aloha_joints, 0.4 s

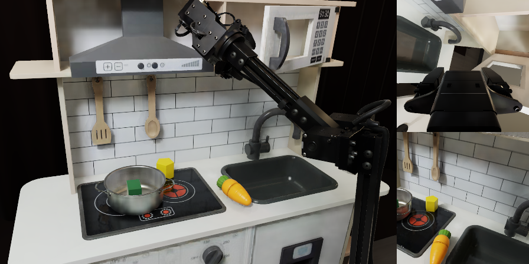R joints 27 6 -37 -63 105 -25, 322 8 293, 39 -77 -50, 20 -46 86, 50. Camera -199 332 394, 84 -39 -37, -41 -91 4
[0.468, 0.111, -0.651, -1.107, 1.833, -0.439, 1.00]

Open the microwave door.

[0.356, 0.126, -0.688, -1.064, 1.773, -0.521, 1.00]
